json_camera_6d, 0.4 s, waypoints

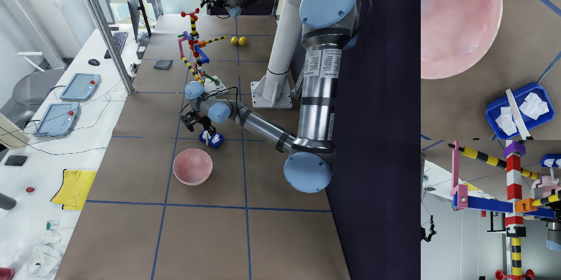R -29 -781 1214, -49 82 -30, 86 40 -31, 44. L -9 -48 1073, 18 48 86, -56 -67 49, 51. Camera 1016, -2 -58 -82
{"right": {"position": [-0.029, -0.781, 1.214], "rotation": [0.133, 0.413, 0.901, 0.859, 0.405, -0.312], "gripper": 0.044}, "left": {"position": [-0.009, -0.048, 1.073], "rotation": [-0.811, 0.567, -0.147, -0.558, -0.673, 0.485], "gripper": 0.051}}

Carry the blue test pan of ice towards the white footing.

{"right": {"position": [-0.029, -0.781, 1.213], "rotation": [0.133, 0.414, 0.901, 0.858, 0.407, -0.313], "gripper": 0.045}, "left": {"position": [-0.035, -0.048, 1.071], "rotation": [-0.456, 0.882, -0.117, -0.863, -0.406, 0.302], "gripper": 0.051}}
